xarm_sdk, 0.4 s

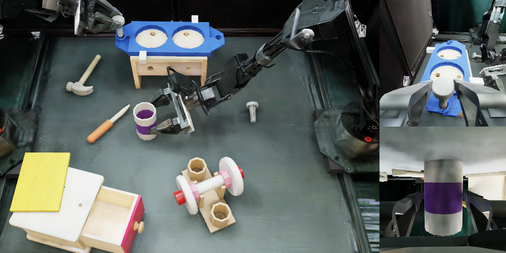R 51 72 52, -24 93 -28, -97 -25 0, 62. L 270 149 200, 10 -93 -35, -99 -10 -1, 31. Camera -500 -11 857, 55 -3 -84, -2 -100 2
right.set_servo_cartesian([51.1, 72.5, 52.0, -180.0, 73.8, -75.7])
right.set_gripper_position(838)
left.set_servo_cartesian([269.9, 149.3, 199.7, -178.6, -69.2, -85.4])
left.set_gripper_position(423)

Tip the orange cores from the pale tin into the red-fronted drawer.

right.set_servo_cartesian([51.2, 72.5, 52.0, -179.9, 73.8, -75.7])
right.set_gripper_position(850)
left.set_servo_cartesian([269.6, 149.4, 189.9, -178.9, -69.2, -84.9])
left.set_gripper_position(240)
